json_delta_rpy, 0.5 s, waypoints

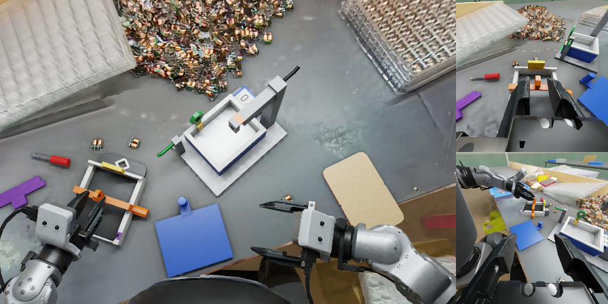R 157 -49 143, 17 92 -34, 98 -19 0, 60. L 208 239 76, 87 -27 -41, -29 -96 0, 27. Camera 107 3 718, 28 0 -96, 2 -100 0

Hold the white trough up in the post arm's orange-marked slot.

{"right": {"position": {"x": 0.1, "y": 0.3, "z": 0.2}}, "left": {"position": {"x": 8.5, "y": -2.8, "z": -12.2}, "rotation": {"roll": 0.4, "pitch": 0.2, "yaw": 0.2}, "grip": 0.36}}
